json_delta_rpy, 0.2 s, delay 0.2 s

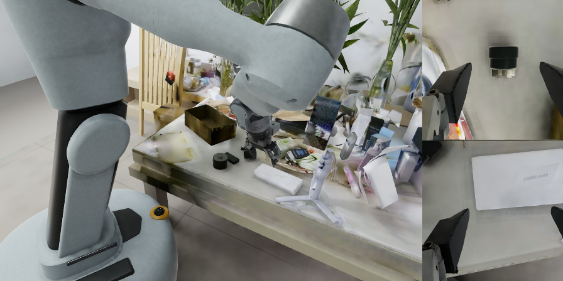R 451 -187 90, 37 13 -92, 34 -94 0, 73. L 604 83 66, 5 -26 -97, -98 -19 0, 62. Camera -49 -720 631, 41 73 -54, 87 -49 0

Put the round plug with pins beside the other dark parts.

{"left": {"position": {"x": 1.2, "y": -2.2, "z": -10.6}, "rotation": {"roll": 0.2, "pitch": 0.4, "yaw": 0.0}, "grip": 0.51}}
